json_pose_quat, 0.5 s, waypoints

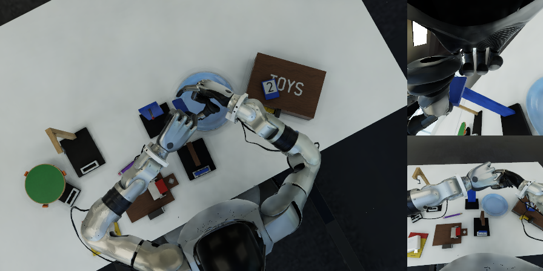R 334 -46 219, -9 96 -25, -99 -10 -4, 55, tips -10 -58 139, -11 -128 136, 5 -76 88, 19 -80 86, 30 -85 75. L 317 -31 231, 58 -36 -73, 10 -86 51, 7, tips 1 84 131, -2 105 131, 7 79 84, 22 81 85, 36 82 77. Camera 183 -22 1339, 6 -3 -100, -40 -92 0
{"right": {"position": [0.334, -0.046, 0.219], "rotation": [0.421, -0.595, 0.522, 0.443], "gripper": 0.055, "thumb": [-0.010, -0.058, 0.139], "index": [-0.011, -0.128, 0.136], "middle": [0.005, -0.076, 0.088], "ring": [0.019, -0.080, 0.086], "little": [0.030, -0.085, 0.075]}, "left": {"position": [0.317, -0.031, 0.231], "rotation": [0.236, 0.921, 0.124, 0.283], "gripper": 0.007, "thumb": [0.001, 0.084, 0.131], "index": [-0.002, 0.105, 0.131], "middle": [0.007, 0.079, 0.084], "ring": [0.022, 0.081, 0.085], "little": [0.036, 0.082, 0.077]}}

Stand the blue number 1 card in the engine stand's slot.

{"right": {"rotation": [0.420, -0.595, 0.520, 0.446], "gripper": 0.070, "thumb": [-0.012, -0.053, 0.139], "index": [-0.014, -0.134, 0.135]}, "left": {"gripper": 0.000}}
